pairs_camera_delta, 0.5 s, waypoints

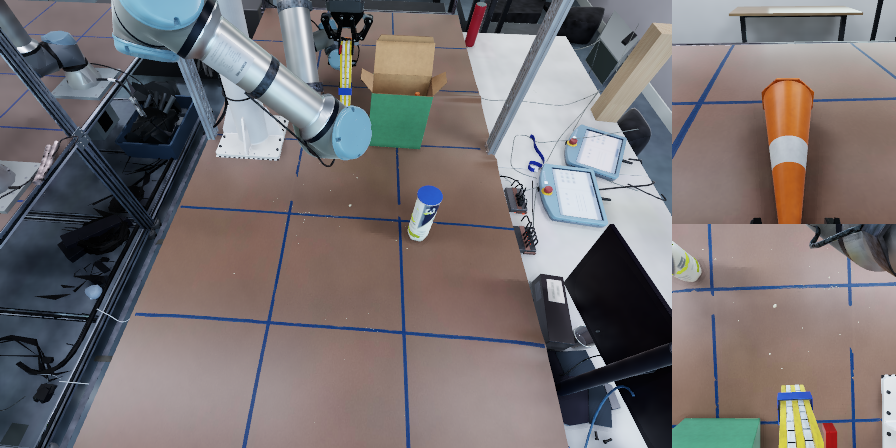R 28 -486 953, 0 57 82, -100 -7 5, 33. L 40 -816 1736, 11 -39 92, 99 11 -8, 47. Camera 995, 0 -57 -82

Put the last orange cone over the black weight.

R: position x=+0 y=+0 z=+0 grip=-32 | L: position x=+4 y=-18 z=+38 rotation rx=-0.1 ry=+0.1 rz=+0.2 grip=+1
